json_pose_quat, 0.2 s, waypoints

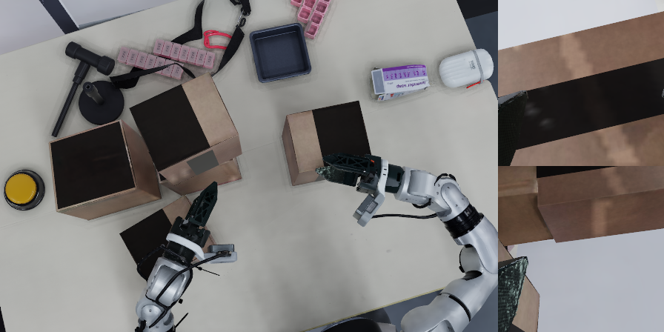R 333 -81 276, 51 86 4, 7 -8 99, 82. L 353 125 307, 72 -69 -12, 3 20 -98, 82. Camera 200 105 1547, 14 -5 -99, -33 -94 0
{"right": {"position": [0.333, -0.081, 0.276], "rotation": [0.153, 0.216, 0.659, 0.704], "gripper": 0.082}, "left": {"position": [0.353, 0.125, 0.307], "rotation": [0.311, -0.236, 0.709, -0.588], "gripper": 0.082}}

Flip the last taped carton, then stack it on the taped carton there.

{"right": {"position": [0.311, -0.093, 0.268], "rotation": [0.145, 0.197, 0.653, 0.717]}, "left": {"position": [0.352, 0.095, 0.294], "rotation": [0.310, -0.246, 0.712, -0.580]}}
